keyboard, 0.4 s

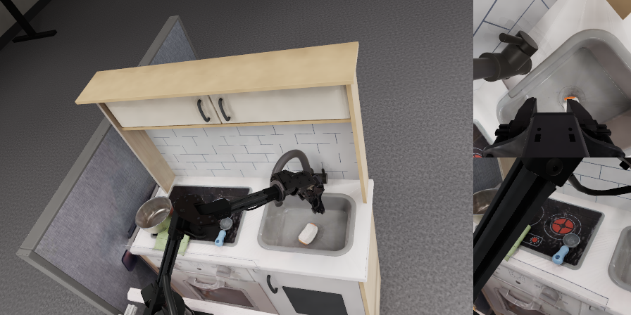R -74 842 593, -7 95 30, 53 29 -79, 39. Camera 952, -23 70 67, 95 31 0

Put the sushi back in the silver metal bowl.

> a13 f16 s13 k7 q9 l2 z5
